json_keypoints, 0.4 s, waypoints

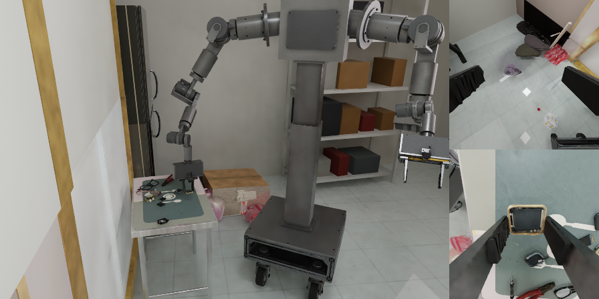R 386 -548 67, 1 -1 -100, 75 -67 2, 41. L 621 522 437, 72 0 -69, -1 -100 -1, 96. Base. Camera 1843 354 930, -85 -40 -34, -42 91 0
{"right": {"points": [383.8, -546.8, 186.7, 362.9, -527.5, 66.3, 408.2, -567.9, 67.2]}, "left": {"points": [534.5, 521.7, 520.2, 620.0, 463.7, 436.1, 621.6, 579.6, 437.6]}, "base": [0.0, 0.0, 0.000]}

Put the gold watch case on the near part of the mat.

{"right": {"points": [381.6, -544.2, 186.3, 364.4, -528.2, 65.9, 402.5, -562.2, 66.7]}, "left": {"points": [534.6, 521.5, 520.7, 620.2, 463.5, 436.6, 621.7, 579.4, 438.1]}, "base": [-0.1, 0.0, 0.000]}
